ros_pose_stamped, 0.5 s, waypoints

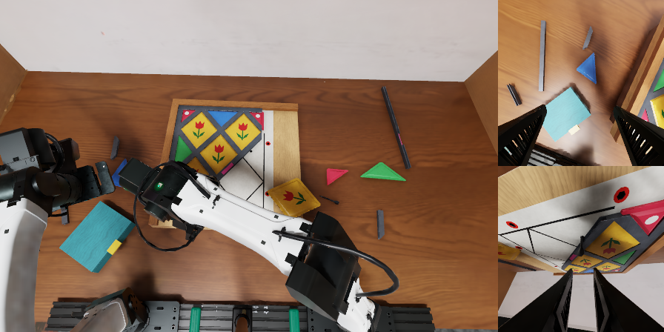R 290 96 149, 53 -14 -84, 27 96 1, 27. L 267 356 174, 39 16 -91, 38 -93 0, 91. Camera 48 -1 751, 43 -1 -90, 1 -100 2
right_pose: {position: {x: 0.2901, y: 0.0965, z: 0.1487}, orientation: {x: 0.132, y: 0.950, z: -0.036, w: 0.282}}
right_gripper: {position: 0.0274}
left_pose: {position: {x: 0.2673, y: 0.3558, z: 0.1740}, orientation: {x: -0.958, y: -0.188, z: -0.211, w: 0.042}}
left_gripper: {position: 0.0910}

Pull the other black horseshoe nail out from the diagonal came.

right_pose: {position: {x: 0.2905, y: 0.0940, z: 0.1227}, orientation: {x: 0.131, y: 0.950, z: -0.038, w: 0.279}}
right_gripper: {position: 0.0281}
left_pose: {position: {x: 0.2674, y: 0.3557, z: 0.1740}, orientation: {x: -0.958, y: -0.188, z: -0.211, w: 0.042}}
